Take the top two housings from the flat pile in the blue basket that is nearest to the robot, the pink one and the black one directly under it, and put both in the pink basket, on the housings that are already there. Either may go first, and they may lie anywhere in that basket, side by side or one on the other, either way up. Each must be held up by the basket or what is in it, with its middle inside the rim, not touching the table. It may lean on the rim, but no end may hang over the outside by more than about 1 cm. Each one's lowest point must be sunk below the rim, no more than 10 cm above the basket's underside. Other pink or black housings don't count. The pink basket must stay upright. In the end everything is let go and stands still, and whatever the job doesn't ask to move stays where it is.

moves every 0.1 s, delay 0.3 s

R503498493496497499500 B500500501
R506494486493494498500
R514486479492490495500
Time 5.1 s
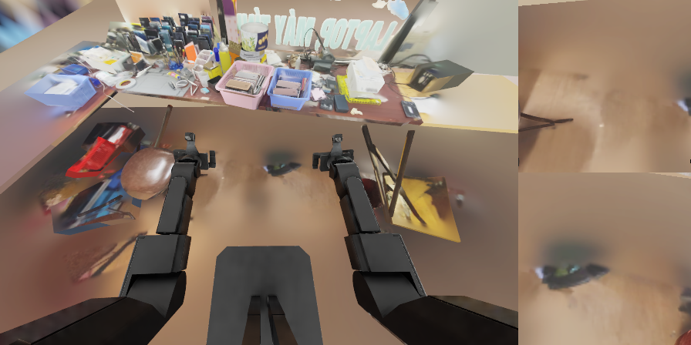C560 R571633348509555583599485500099e579608230 L437630349491554584599511503099e432608231

R517485471489488494500
R518485469488488494500
R516483471489487494500
R517482472489487494500
R519483471488488493500
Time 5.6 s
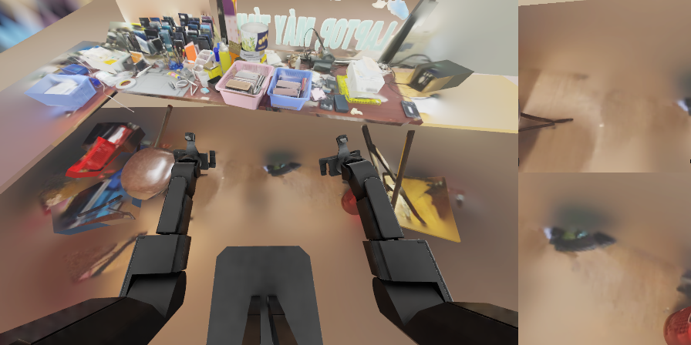C560 R574631338500570571597481518099e589604227 L437630349491554584599511503099e432608231

R518484471488488494500
R516485471488487494500
R518486470488487493500
R517486470488487494500
R516486470488487494500
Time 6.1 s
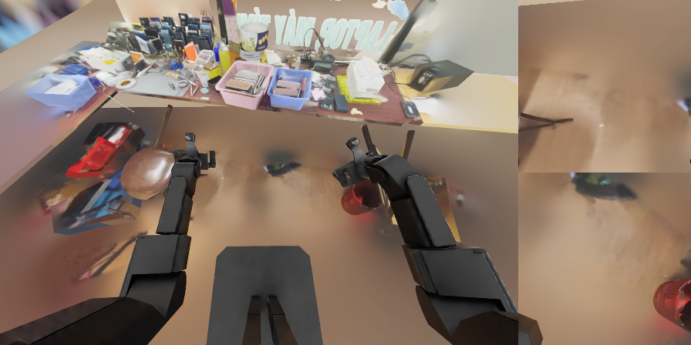C560 R581625323493586551588481544099e606595224 L437630349491554584599511503099e432608231

R516487470487487494500e542457501
R515488470487487494500e545450504
R518489470487487491500
R508493481492492496500
R501495485494492498500e520468506
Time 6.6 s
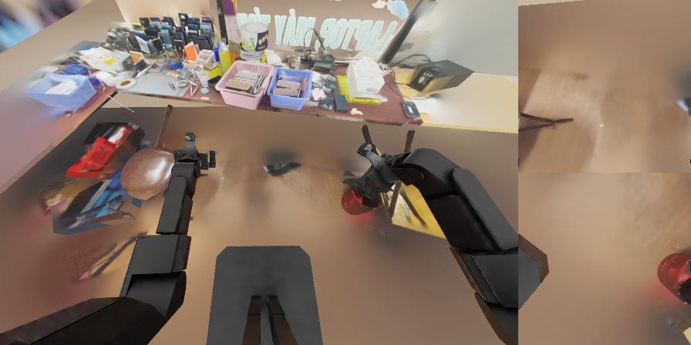C560 R589619308492596527574488566099e623581223 L437630349491554584599511503099e432608231

R502494483493492498500e523461509
R512490484493492494500
R506489494496494498500
R499495495498495500500e510477509
R501496495498497499500e512472510
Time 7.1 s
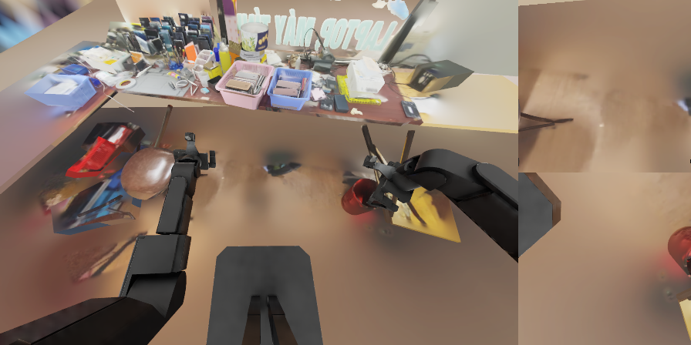C560 R594617297498600509563494577099e635562225 L437630349491554584599511503099e432608231

R507492494497496497500
R502493496498496499500
R499495495498496500500e507479508
R501494495498496500500e508474510
R506493496498496498500
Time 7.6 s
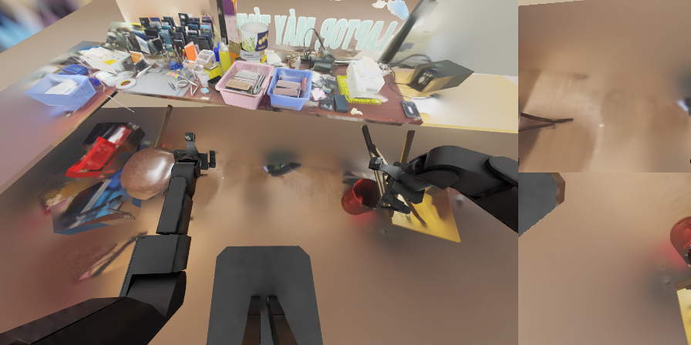C560 R596615293500600503558497581099e640552228 L437630349491554584599511503099e432608231

R500496499
R496498500
R497498502e501496503
R496498502e501496503
R499497501
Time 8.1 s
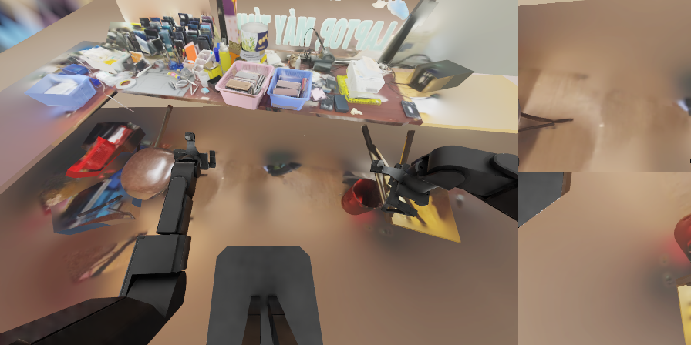C560 R597614291501600499555500583099e642545230 L437630349491554584599511503099e432608231

R500497501
R499498501
hold
hold
hold
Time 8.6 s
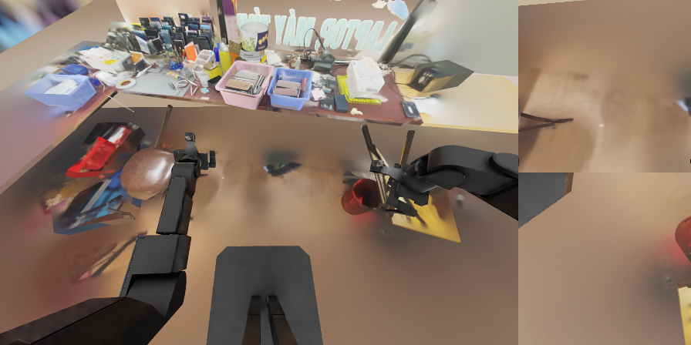C560 R597614291501600499554500584099e642545231 L437630349491554584599511503099e432608231

hold
B505499503
B509497506
B514496508
B518495508
B520495509
B520494509
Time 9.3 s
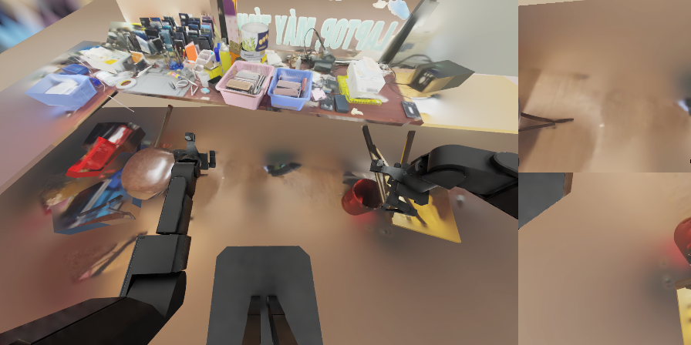C560 R597613291500600500554500584099e642544231 L437630349491554584599511503099e432608231

B520494509
B520494509
B520494509
B520494509
B521494509
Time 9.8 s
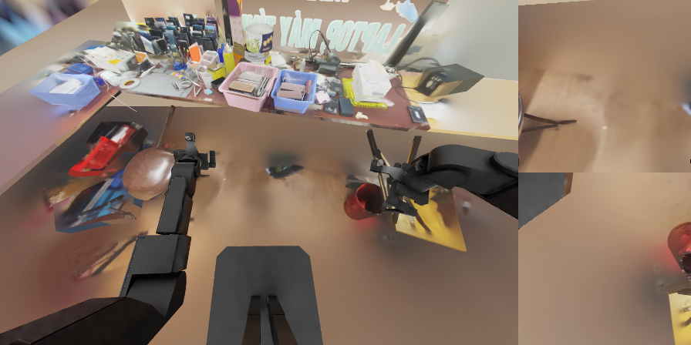C560 R597613291500600500554500584099e642544231 L437630349491554584599511503099e432608231

B521494509
B521494509
B520494509
B520495509
B520495509
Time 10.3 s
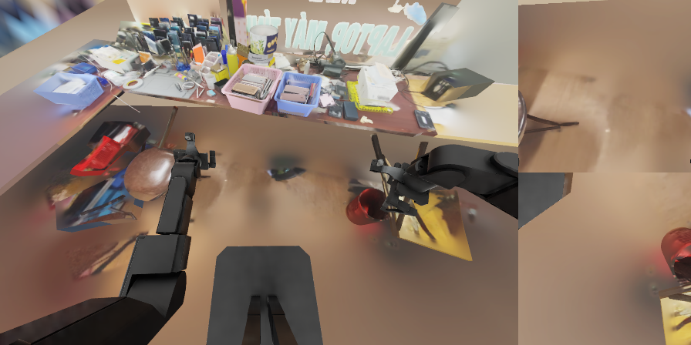C560 R597613291500600500554500584099e642544231 L437630349491554584599511503099e432608231

B520495509
B520494509
B520494509
B520494509
B520494509
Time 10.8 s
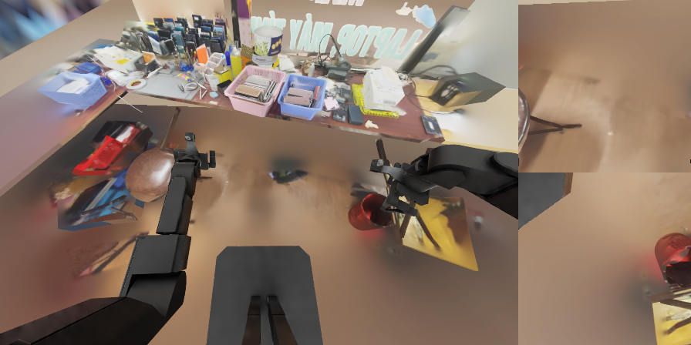C560 R597613291500600500554500584099e642544231 L437630349491554584599511503099e432608231

B520494509
B520494509
B520494509
B520494509
B520494509
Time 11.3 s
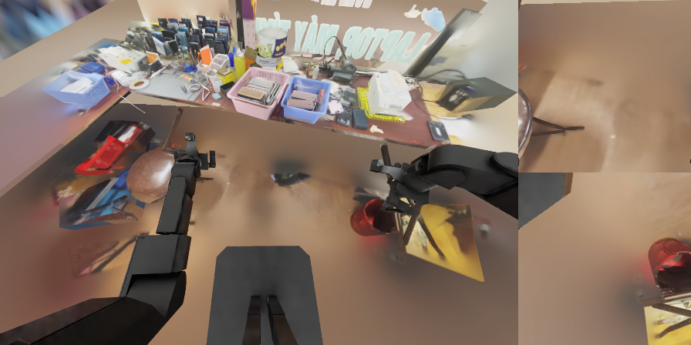C560 R597613291500600500554500584099e642544231 L437630349491554584599511503099e432608231

B520494509
B520494509
B520494509
B520494509
B520494509
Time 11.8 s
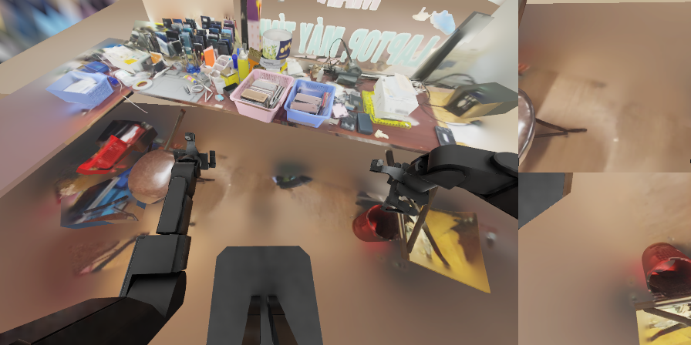C560 R597613291500600500554500584099e642544231 L437630349491554584599511503099e432608231

B520494509
B520494509
B520494509
B520494509
B520494509
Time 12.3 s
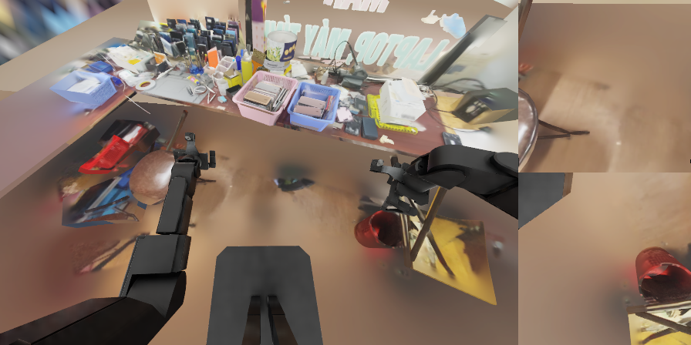C560 R597613291500600500554500584099e642544231 L437630349491554584599511503099e432608231

B520494509
B520494509
B520494509
B520494509
B520494509
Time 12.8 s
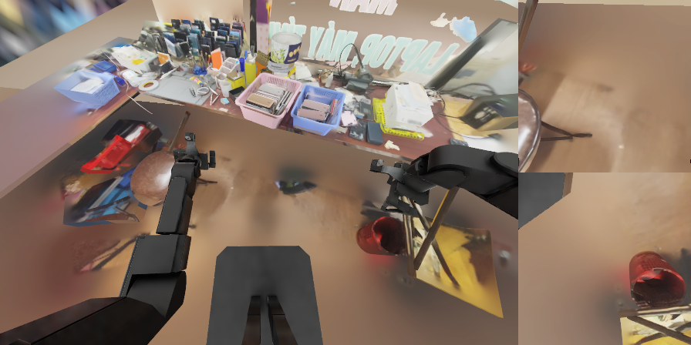C560 R597613291500600500554500584099e642544231 L437630349491554584599511503099e432608231

B520494509
B520494509
B520494509
B520494509
B520494509
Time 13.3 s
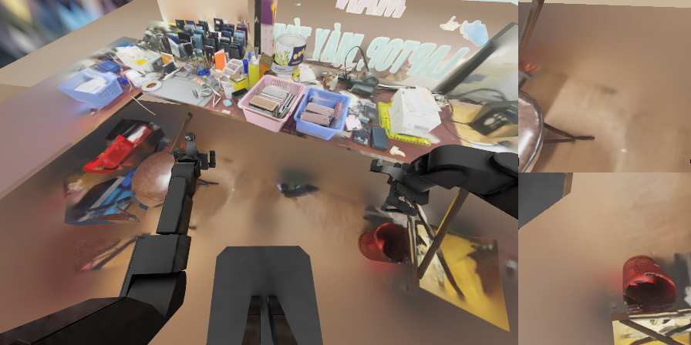C560 R597613291500600500554500584099e642544231 L437630349491554584599511503099e432608231

B520494509
B520494509
B520494509
B520494509
B520494509
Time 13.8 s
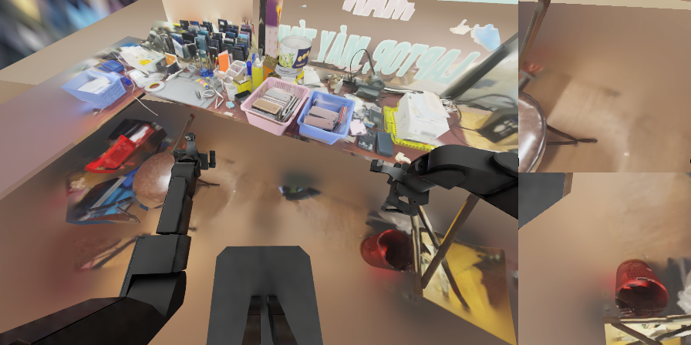C560 R597613291500600500554500584099e642544231 L437630349491554584599511503099e432608231

B520494509
B520494509
B520494509
B520494509
B520494509
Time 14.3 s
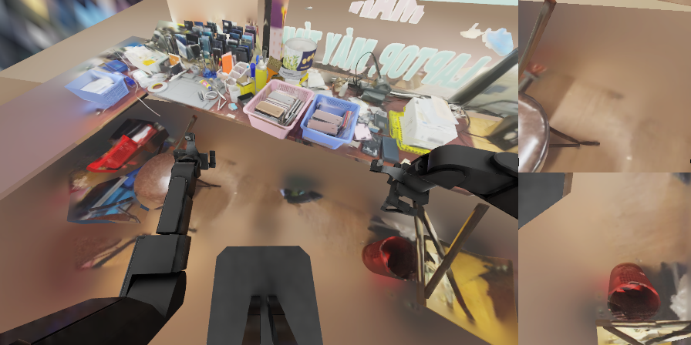C560 R597613291500600500554500584099e642544231 L437630349491554584599511503099e432608231

B520494508
B520494509
B520494509
B520494509
B520494509
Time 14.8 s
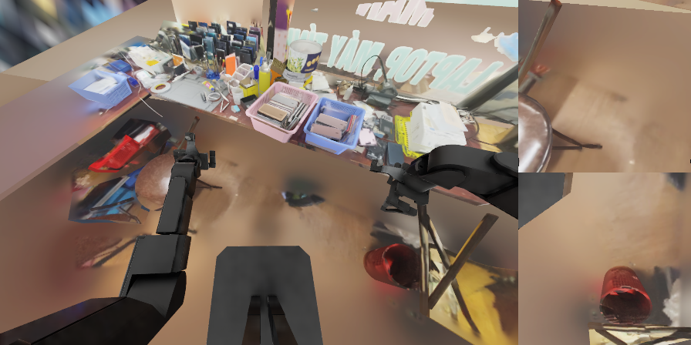C560 R597613291500600500554500584099e642544231 L437630349491554584599511503099e432608231

B520494509
B520494509
B520494509
B520494509
B520494509
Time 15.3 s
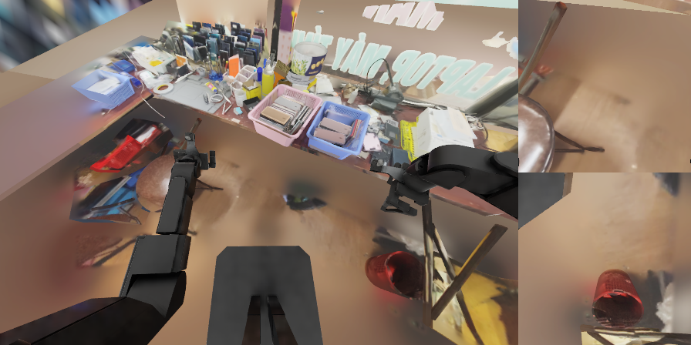C560 R597613291500600500554500584099e642544231 L437630349491554584599511503099e432608231

B520495509
B520495509
B520495509
B520495509
B520495509
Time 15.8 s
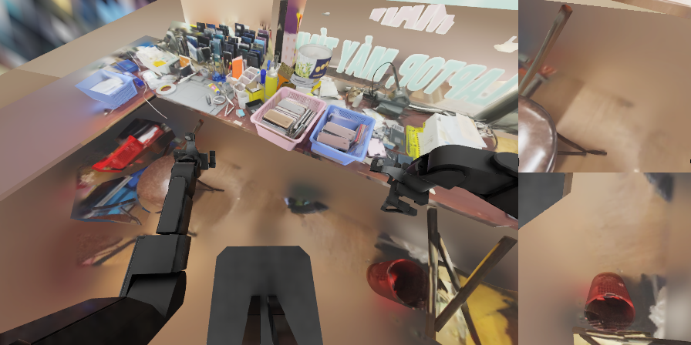C560 R597613291500600500554500584099e642544231 L437630349491554584599511503099e432608231

B520495509
B521496509
B521496509
B521496509
B521496509
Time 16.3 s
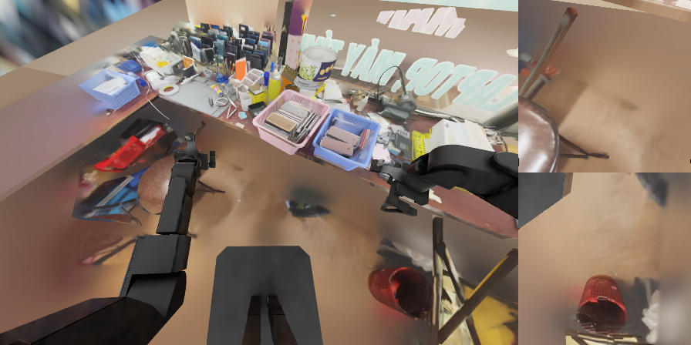C560 R597613291500600500554500584099e642544231 L437630349491554584599511503099e432608231

B520496509
B520496509
B520496509
B520496509
B521496509
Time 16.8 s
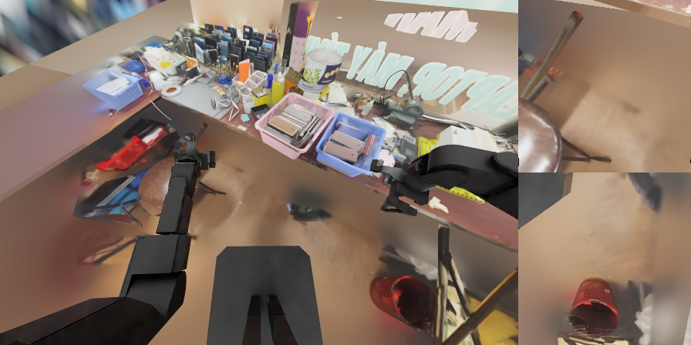C560 R597613291500600500554500584099e642544231 L437630349491554584599511503099e432608231

B521496509
B521496509
B521496509
B521496509
B520496509
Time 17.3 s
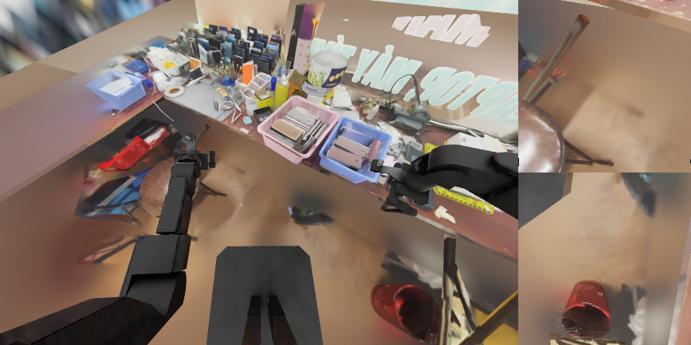C560 R597613291500600500554500584099e642544231 L437630349491554584599511503099e432608231

B520496509
B520496509
B520496509
B521496509
B521496509
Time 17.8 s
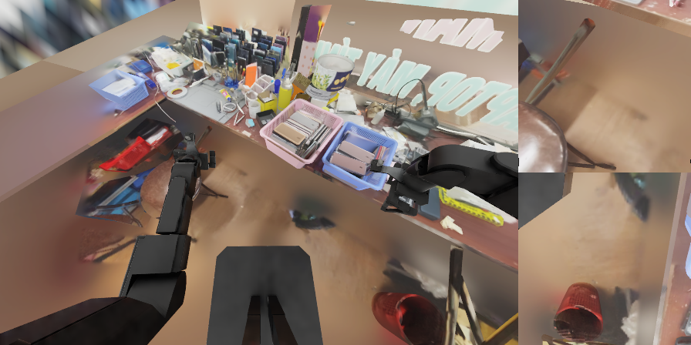C560 R597613291500600500554500584099e642544231 L437630349491554584599511503099e432608231

B521496509
B521496509
B521496509
B521496509
B520496509
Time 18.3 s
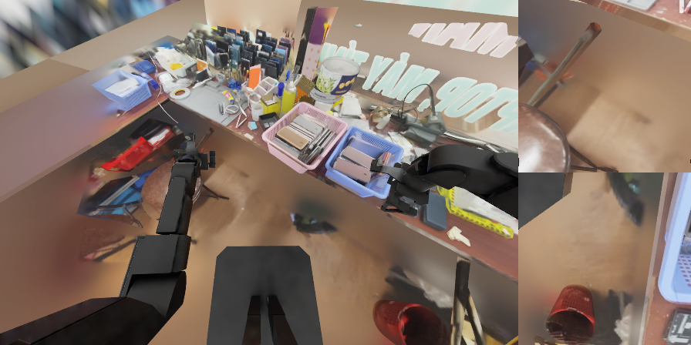C560 R597613291500600500554500584099e642544231 L437630349491554584599511503099e432608231

B520496509
B520496509
B520496509
B521496509
B521496509
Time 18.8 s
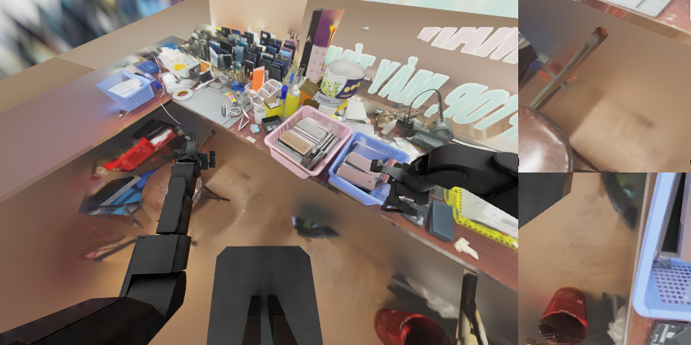C560 R597613291500600500554500584099e642544231 L437630349491554584599511503099e432608231

B521496509
B521496509
B521496509
B521496509
B520495509
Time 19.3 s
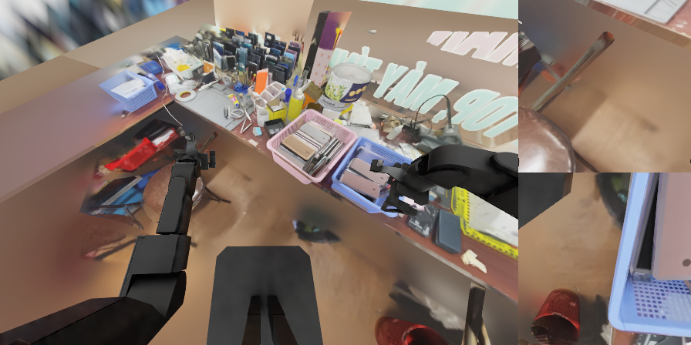C560 R597613291500600500554500584099e642544231 L437630349491554584599511503099e432608231

B520495509
B520495509
B521496509
B521496509
B521496509
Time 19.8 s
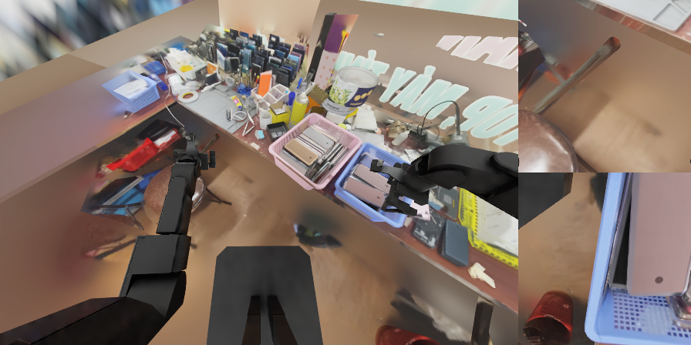C560 R597613291500600500554500584099e642544231 L437630349491554584599511503099e432608231

B521496509
B521496509
B520496509
B520496509
B516497506
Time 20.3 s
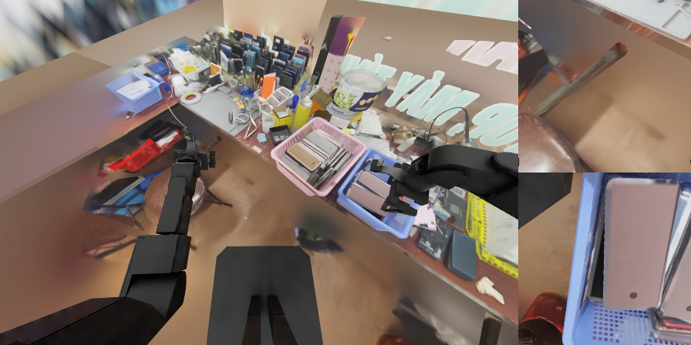C560 R597613291500600500554500584099e642544231 L437630349491554584599511503099e432608231

B511498504
B506499502
hold
hold
hold
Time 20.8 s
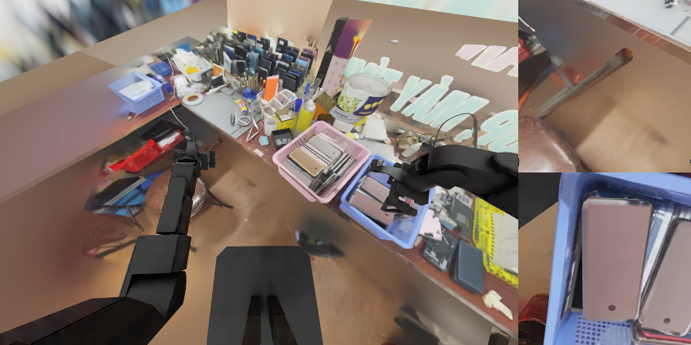C560 R597613291500600500554500584099e642544231 L437630349491554584599511503099e432608231

R503513499500501500476
R506526499500501500476
R510537496498502499487
R507539494497503500500e496512503
R505533494497502500500e497509504
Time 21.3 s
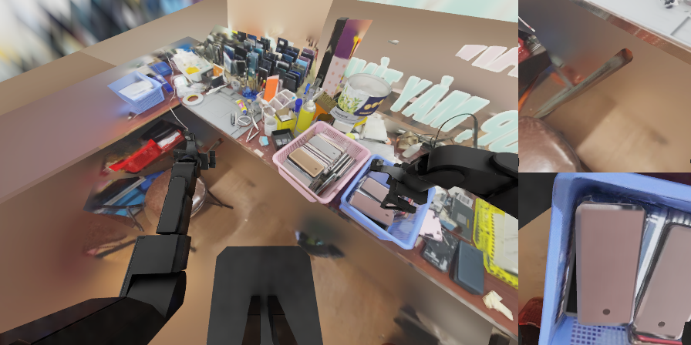C560 R597615293501600502554498584081e642545231 L437630349491554584599511503099e432608231

R508525496
R504515502
R502514501500502500500
R502513500
R501513499
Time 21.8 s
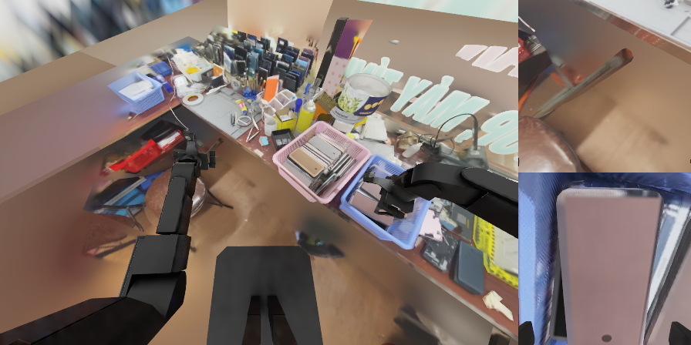C560 R601629291501600500556499583074e641549232 L437630349491554584599511503099e432608231

R502513498
R501513497
R501512497
R501512496
R501512496
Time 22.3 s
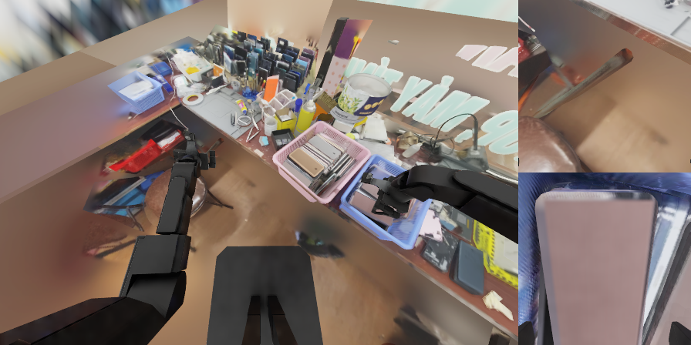C560 R602633292502600501557498582074e640551232 L437630349491554584599511503099e432608231

R500509496
R499506495
R499505496
R499505496
R499505496
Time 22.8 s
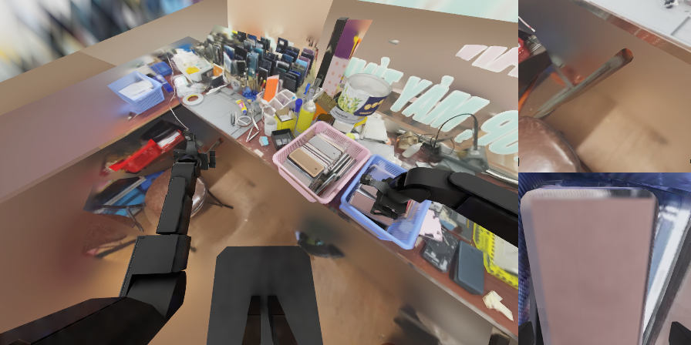C560 R603635292502600501557498582074e639553233 L437630349491554584599511503099e432608231

R499504497
R499503498
hold
hold
hold
R500502498
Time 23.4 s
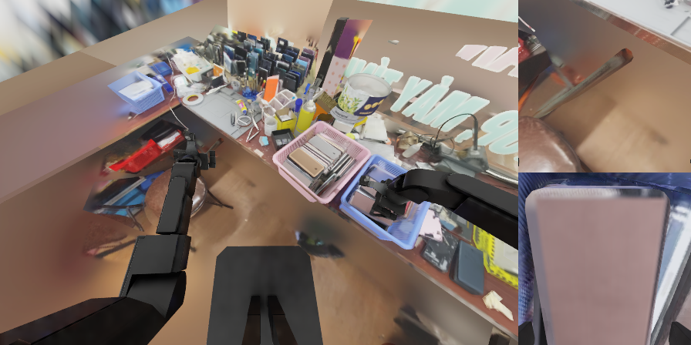C560 R602636291501600500557499582074e639553232 L437630349491554584599511503099e432608231

R499503498
R499505498
R499506500
R500505500
R500506500
R501506500
R500505500
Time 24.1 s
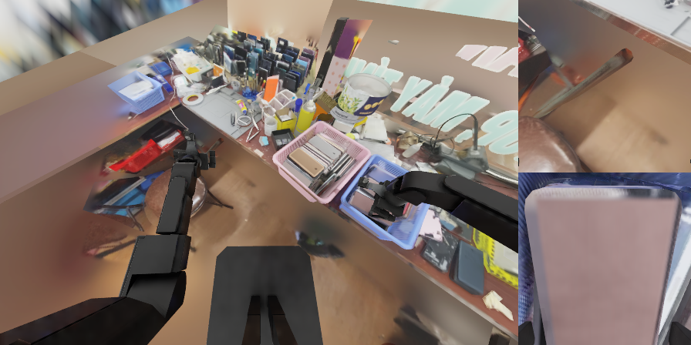C560 R602638291501600500557499582074e639554232 L437630349491554584599511503099e432608231

R500505500
R500506500
R499507500
R500506500
R500503500
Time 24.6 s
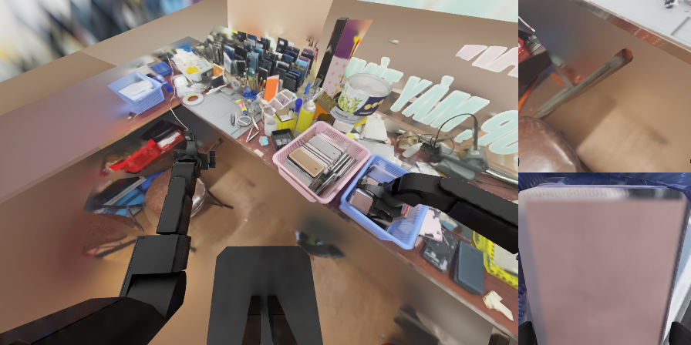C560 R602641291502600500557499582074e638556233 L437630349491554584599511503099e432608231

hold
hold
hold
R500500500500500500480
R500500500500500500480
R500495500500500500488
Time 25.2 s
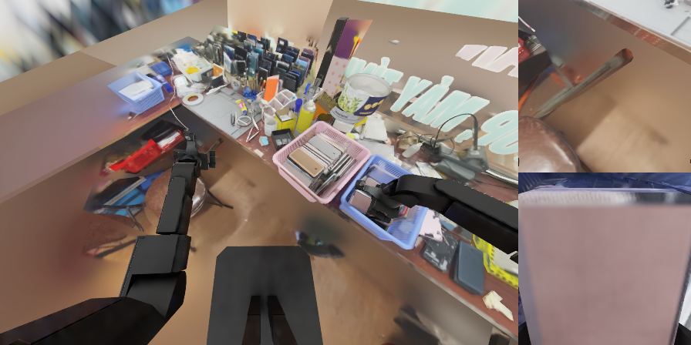C560 R602643290502600500557499582074e637557233 L437630349491554584599511503099e432608231

R500491500500500500488
R500475500500500500488
R500460501
R503451505503499500490
R503452506503499500490
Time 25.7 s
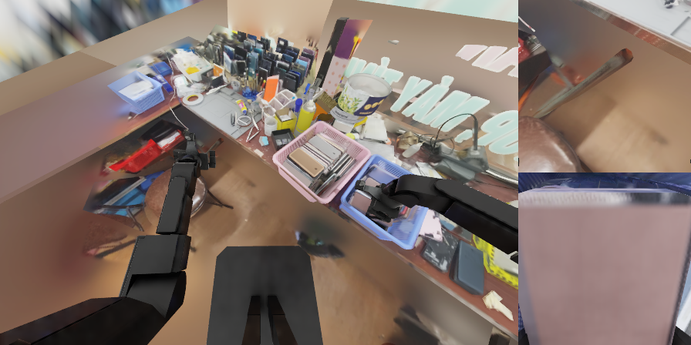C560 R601642290501600498558501582067e638556233 L437630349491554584599511503099e432608231

R501469505503498499490
R500484505503498499490
R500492504
R500493504
R501493504
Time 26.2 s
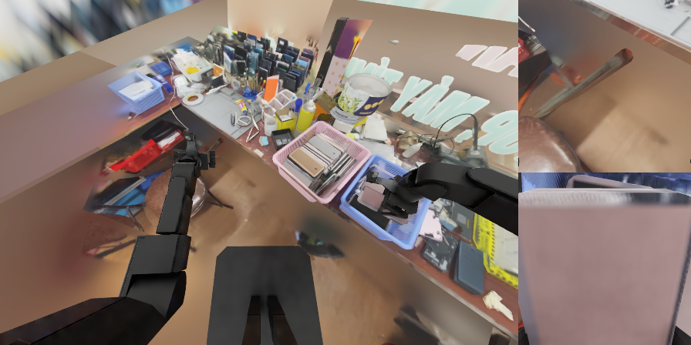C560 R602627289500600498558502582067e641547231 L437630349491554584599511503099e432608231

R500493504
R502494504
R502495504
R502496503
R500497503
hold
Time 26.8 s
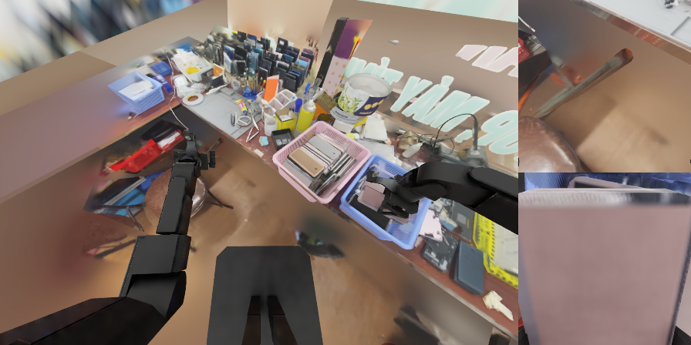C560 R602626289501600499557501582067e642546231 L437630349491554584599511503099e432608231

hold
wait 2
R496500512500501500490
R492500524500503500490
R485503536501504502490
R482508534499504502490
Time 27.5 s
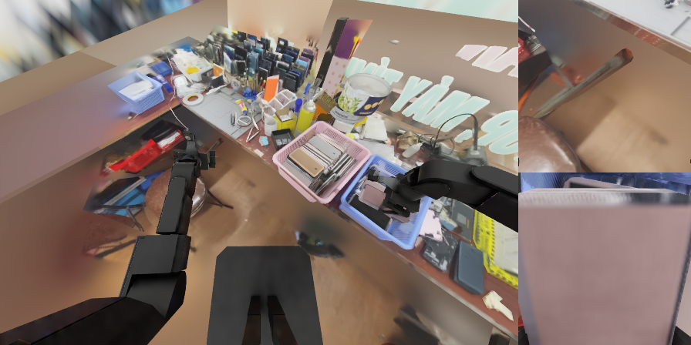C560 R602625290502600499557500582067e641547232 L437630349491554584599511503099e432608231

R485508532499504501490e487517530
R487507533499504502490e488510532
R489506533499503500490
R487508534499504500490
R483509533499504501490
